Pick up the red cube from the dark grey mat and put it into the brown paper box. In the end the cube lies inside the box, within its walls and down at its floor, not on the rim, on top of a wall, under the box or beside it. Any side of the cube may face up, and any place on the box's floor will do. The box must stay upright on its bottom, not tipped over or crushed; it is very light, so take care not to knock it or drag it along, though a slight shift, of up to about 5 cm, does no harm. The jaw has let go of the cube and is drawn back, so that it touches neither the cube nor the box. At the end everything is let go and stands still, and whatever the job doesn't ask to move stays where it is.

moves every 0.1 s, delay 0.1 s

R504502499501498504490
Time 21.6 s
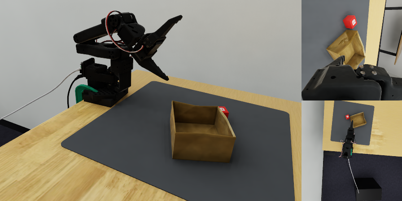C526 R515544368565562457445578529115

R509504499502496508490
R514505498503493511482
R518505498504492513488
R519504498504491514483
R520504498504490514489
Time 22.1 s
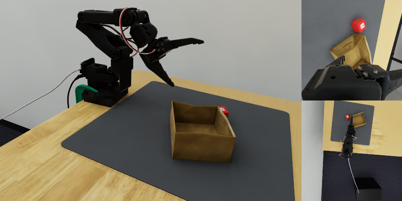C526 R519548367554577467428563529095

R520504499504490514483
R520504500504490514488
R520504500504491514482
R520505501505490514488
R520506501504490514483
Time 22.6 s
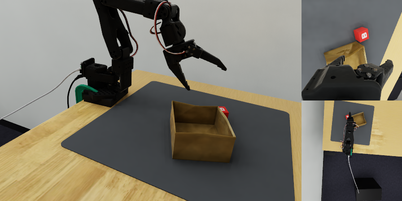C526 R529550365536591481410540519071

R519506502504490514488
R519507503505490513493
R518508503504491512500
R513505502503493508500
R510505502502495505500
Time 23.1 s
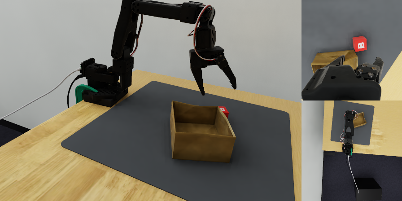C526 R537553366515599493401516507057

R508508503502496504500
R507508503501496504500
R507506502501496504500
R507506503501496503500
R506506503501497503500
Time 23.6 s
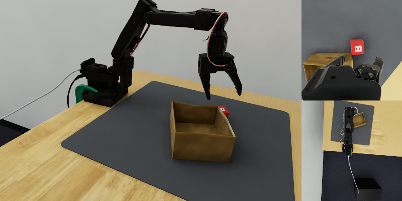C526 R540556366508600497400508502057

R506506503501497504500
R505505503501497503500
R503502502
R501501502
R501502502
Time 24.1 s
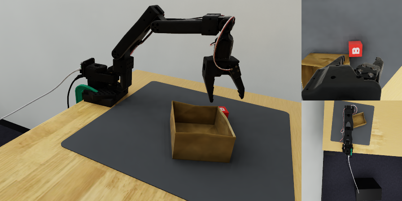C526 R542557366504600498400504499057

R501502502
R501502503
R501501501
hold
hold
hold
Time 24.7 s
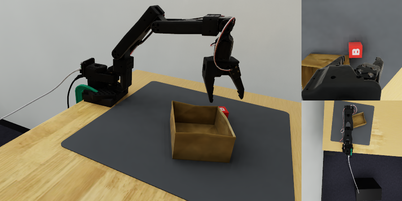C526 R542558367504600499400503498057

hold
R501508501
R500514501500501500500
R498516501
R499508500
R500507500
R500508500
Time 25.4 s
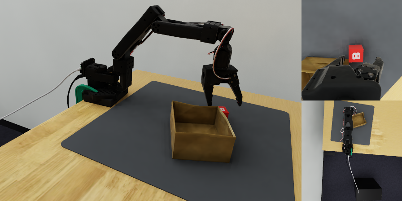C526 R542562367503600499400503498057

R499509501
R499508501
R498509501500502501500
R498509501
R499506501
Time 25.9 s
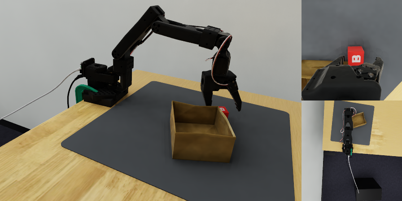C526 R542566367504600498400504498057

R499503500500501500460
R500502500500501500460
R499501500500501500460
R500500500500501500473
R500500500500501500473
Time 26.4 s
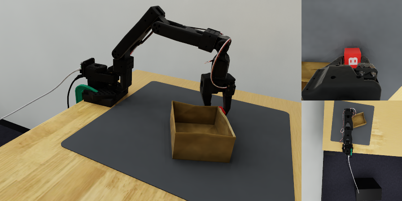C526 R542567367504600499400504498028

R500500500500500500473
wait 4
R500488500
R499475499
R500461497498501496490
R502451495496502490490
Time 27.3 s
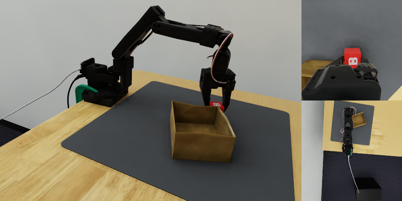C526 R541562367502600499400502499028

R500452493495503487490
R499456491494504484490
R495460486493506484490
R492464484493508485490
R487473479495511489490
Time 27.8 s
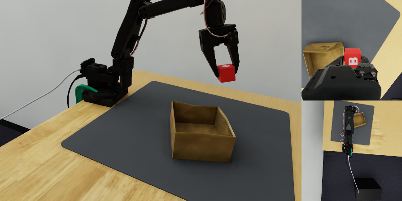C526 R541539363527596488404527502028

R484480474496513492490
R489489482498509496490
R488502483501510501490
R482511477504513505490
R486508483503510504490
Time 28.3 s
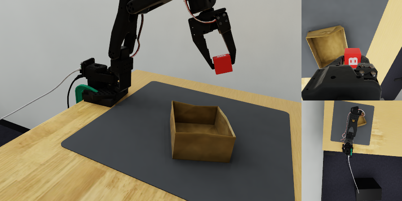C526 R535534353531592478408535518028

R489514490504506506490
R488519490506507508490
R488521489507507508490
R492516493505505506490
R494514496504503505490
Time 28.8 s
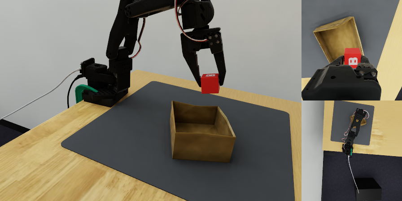C526 R530541347519597483408524532028

R495513497504502504490
R496510497503502503490
R497509497502502502490
R497508497502502502490
R497508497502502502490
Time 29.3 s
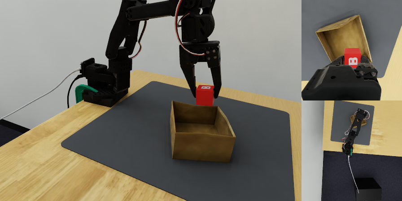C526 R528547347513598488408516535028

R497507497502502502490
R497506497502502502490
R497504498
R499501498
R499500498
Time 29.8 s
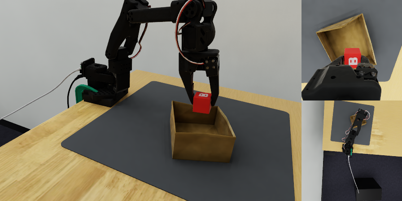C526 R527550346509599491408512537028

R498500499
R498500499
R499499498
hold
hold
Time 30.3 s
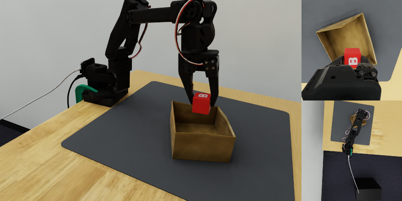C526 R527550346509599491408512537028

hold
hold
R501512502503499503490
R502523504506498506490
R503525505506498507490
R504515502503499504490
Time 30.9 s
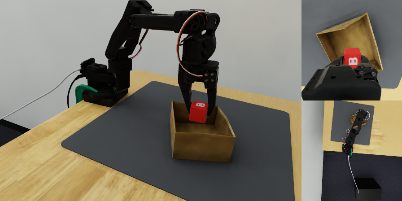C526 R526556346503600497408503538028

R503511501
R502511502
R501512503501499501490
R501510503
R501508502
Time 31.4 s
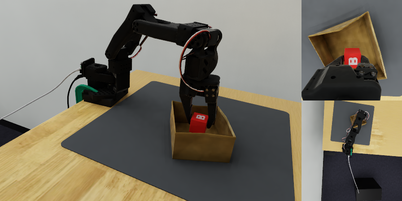C526 R527561346502600498408502539028

R500510503
R500509502
R500509503
R501507503
R500504503
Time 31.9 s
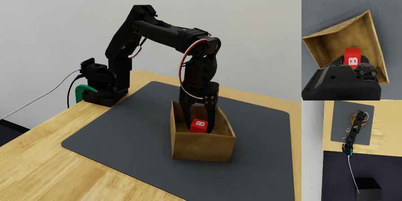C526 R527565346502600498408502539028

R501502502
R500502502
R501501502
R501501502
R501501502
hold
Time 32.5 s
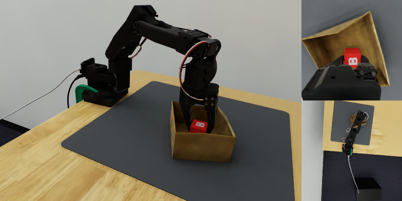C526 R527565346501600499408502538028

hold
hold
R499500501501500501514
R499499501500500501515
R498499501500500500513
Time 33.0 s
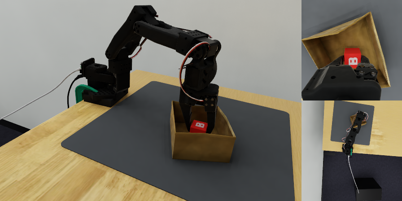C526 R527565346501600499407501538033

R498498501
R499487500
R500473499
R501461498495500495500
R502454497491500490500
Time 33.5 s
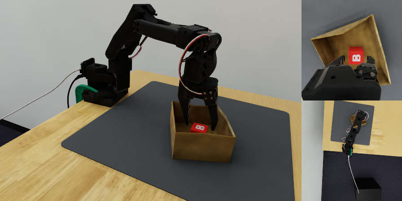C526 R526560347500600500407500538041

R496455502489500488500
R490459508488500487500
R491479507494500494500
R497494501
hold
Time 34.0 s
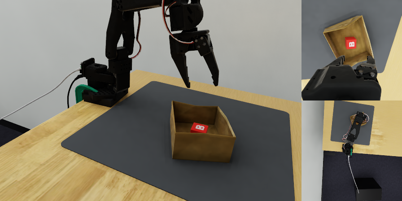C526 R525542349517597484409522536041

hold
hold
hold
hold
hold
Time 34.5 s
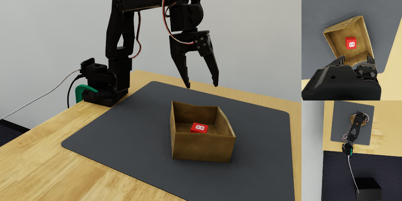C526 R525542349517597484409522536041

hold
hold
hold
hold
hold
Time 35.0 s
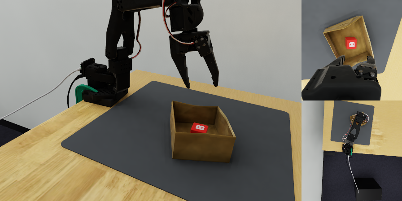C526 R525542349517597484409521536041

hold
hold
hold
hold
hold
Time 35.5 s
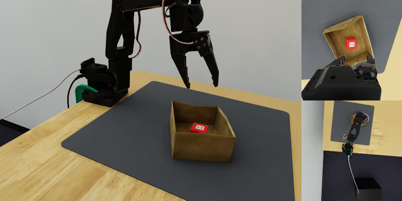C526 R525542349517597484409521536041

done
